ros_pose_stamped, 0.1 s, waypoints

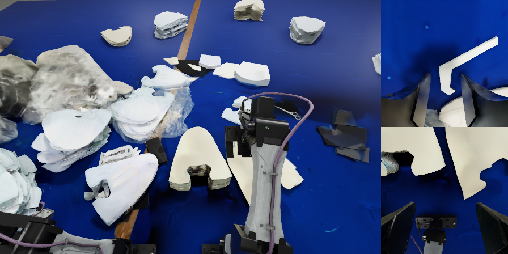R 274 -233 313, 45 -1 -89, 0 -100 0, 87. L 25 557 15, 20 -7 -98, -29 -96 0, 43. Camera -49 -56 873, 62 1 -78, 0 -100 -1
right_pose: {position: {x: 0.2735, y: -0.2328, z: 0.3128}, orientation: {x: 0.973, y: -0.001, z: 0.232, w: 0.002}}
right_gripper: {position: 0.0870}
left_pose: {position: {x: 0.0251, y: 0.5567, z: 0.0150}, orientation: {x: 0.983, y: -0.148, z: 0.104, w: 0.018}}
left_gripper: {position: 0.0433}

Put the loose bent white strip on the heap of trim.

right_pose: {position: {x: 0.2734, y: -0.2327, z: 0.3129}, orientation: {x: 0.973, y: -0.001, z: 0.232, w: 0.002}}
left_pose: {position: {x: 0.0243, y: 0.5558, z: 0.0124}, orientation: {x: 0.984, y: -0.145, z: 0.104, w: 0.022}}
left_gripper: {position: 0.0442}
